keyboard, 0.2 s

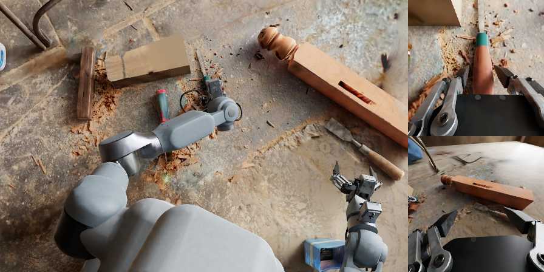R 471 1189 139, 16 55 82, 98 -3 -18, 101. L 24 1418 436, -12 88 46, 97 0 25, 58. Camera 1431, 0 98 19, 100 0 0

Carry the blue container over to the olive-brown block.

L> d1 w1
